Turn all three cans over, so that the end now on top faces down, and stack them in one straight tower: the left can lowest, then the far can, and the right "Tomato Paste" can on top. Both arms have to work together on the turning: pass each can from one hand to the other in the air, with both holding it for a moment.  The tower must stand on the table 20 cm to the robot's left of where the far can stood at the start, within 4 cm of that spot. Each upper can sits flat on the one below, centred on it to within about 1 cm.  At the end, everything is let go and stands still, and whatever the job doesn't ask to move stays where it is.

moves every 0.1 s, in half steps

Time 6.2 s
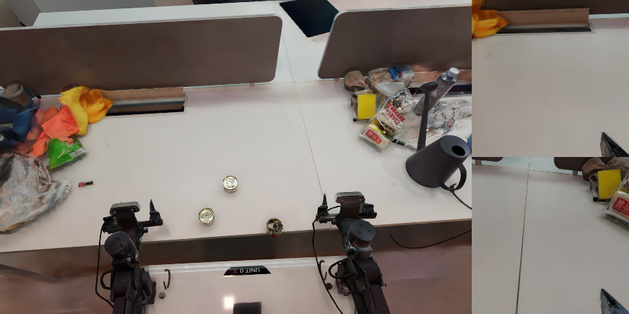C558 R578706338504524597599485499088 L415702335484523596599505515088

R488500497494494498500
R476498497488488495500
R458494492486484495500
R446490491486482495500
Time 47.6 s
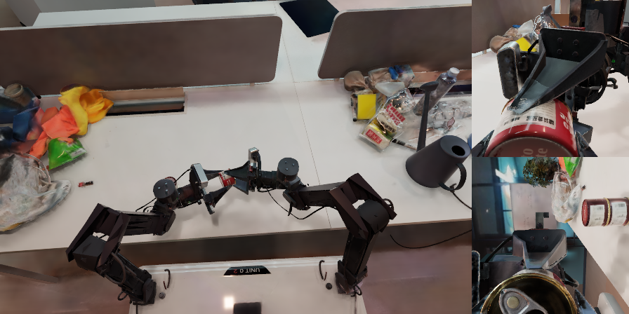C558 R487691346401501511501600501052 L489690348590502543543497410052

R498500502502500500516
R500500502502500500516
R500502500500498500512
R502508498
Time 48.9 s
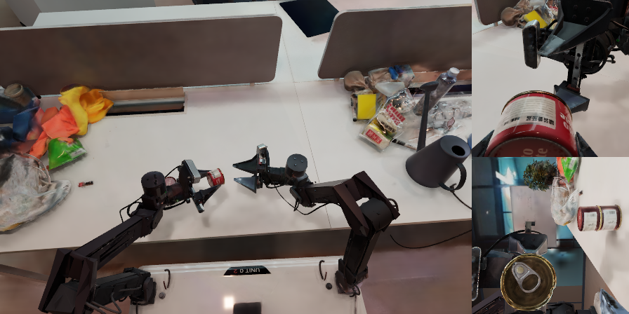C558 R494691350401501512501600501087 L479689347585523548550495413052

R532492510 L430522494468494536490
R528494507 L426520496468494536490
R520494505 L428516498468494534490
R516494503 L428516500470494535490
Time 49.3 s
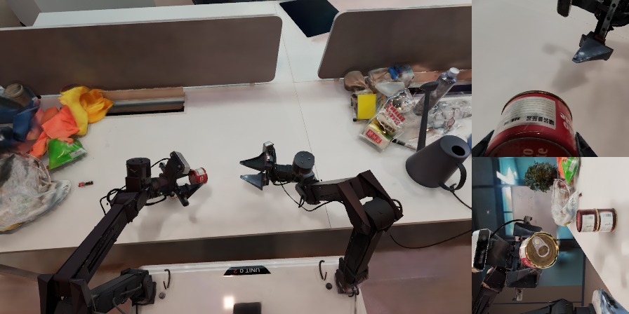C558 R499691352401501512501600501087 L464690350574549547558491419052

R510494501 L428518504470494535490
R506494500 L430520504470494537490
R504494498 L438518505470494535490
R502494498 L442518505470494535490
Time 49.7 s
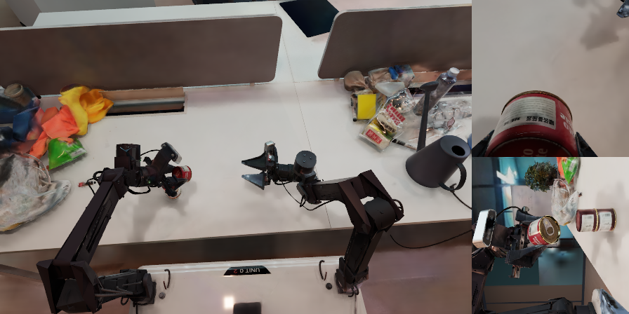C558 R500691352401501512501600501087 L451693353557572540565491424052

R500494498 L448522503468494532490
R500494498 L454522502470494531490
R500494498 L472516495479496521490
R500496500 L476514493479496521490
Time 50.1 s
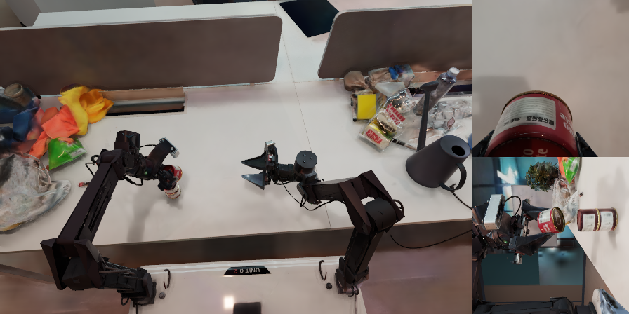C558 R500691352401500512501600501087 L443696356541586531570493429052

L478514497477494523490
L484514495481496519490
L488514491479494519490
L488514491479494521490
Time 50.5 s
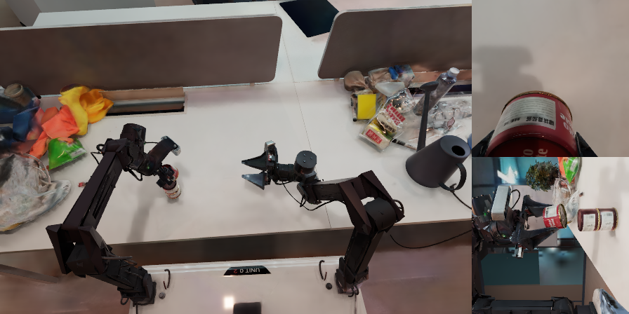C558 R500691352401500512501600501087 L440699357527593523573496431052

L490514492479492521490
L491514488475490525490
L491514488470490531490
L493514484468490534490
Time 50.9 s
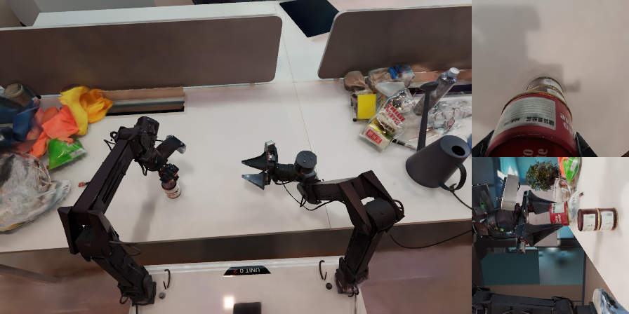C558 R500691352401500512501600501087 L438701358510599511576500435052

L491514482468488534490
L493506480479492521490
L493502482488494509490
L495498484492498504490
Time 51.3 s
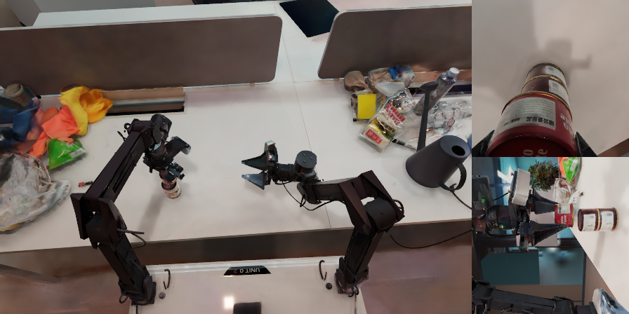C558 R500690352401500512501600501087 L438703357498600503579503438052

L497498488494500502490
L497500486494500502490
L497498486494500502490
L499498490
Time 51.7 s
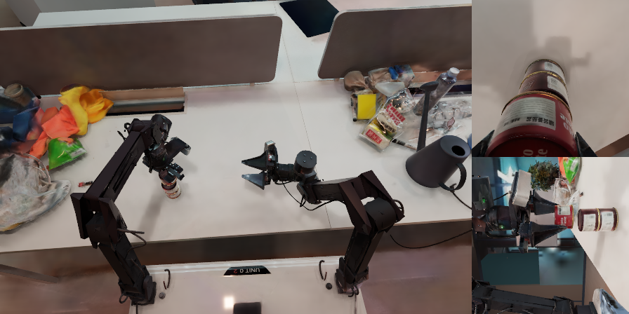C558 R500690352401500512501600501087 L438703356498600501579502438052

L498498494
hold
hold
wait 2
L498506496
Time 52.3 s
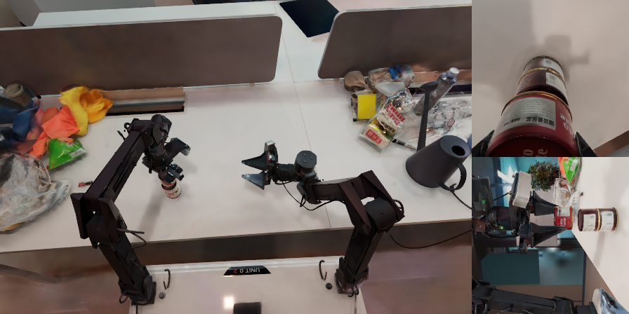C558 R500690352401500512501600501087 L438703355497600500579502438052

L494512492
L496518494
L498518500
L500516502
